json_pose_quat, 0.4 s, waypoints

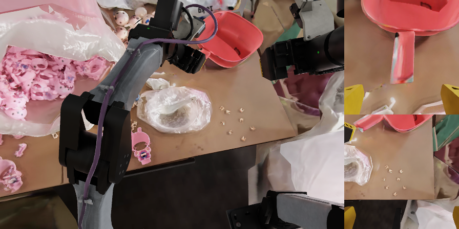R 270 -259 310, 46 0 -89, 0 -100 0, 93. L 465 -94 142, 38 -50 -78, -77 -63 2, 75. Camera 10 42 727, 42 -9 -90, -20 -98 0
{"right": {"position": [0.270, -0.259, 0.310], "rotation": [0.002, -0.972, 0.002, -0.236], "gripper": 0.093}, "left": {"position": [0.465, -0.094, 0.142], "rotation": [0.153, 0.854, -0.399, 0.297], "gripper": 0.075}}

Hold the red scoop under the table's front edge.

{"left": {"position": [0.481, -0.118, 0.130], "rotation": [0.169, 0.831, -0.415, 0.329], "gripper": 0.073}}
